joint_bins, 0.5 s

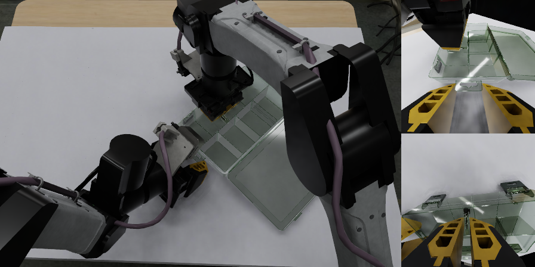R joints 29 130 105 -69 0 -8, 366 -22 39, -6 -3 -100, 61 -79 -1, 7. L joints -30 94 14 48 14 7, 274 28 32, 60 -61 -52, -71 -70 2, 40. Camera -1 0 706, 43 2 -90, 1 -100 -1

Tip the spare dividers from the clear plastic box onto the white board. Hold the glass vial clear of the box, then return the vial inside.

128 125 135 117 128 128 7 128 128 128 128 126 129 68
